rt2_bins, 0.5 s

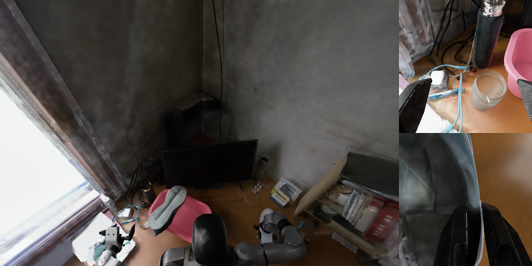R 125 -288 74, -15 4 -99, 26 97 0, 12. L 146 394 219, 91 -4 -41, -3 -100 2, 82. Camera -114 37 1110, 70 0 -71, 0 -100 0

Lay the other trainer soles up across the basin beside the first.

0 162 157 167 182 100 116 255 128 128 128 128 128 128 0
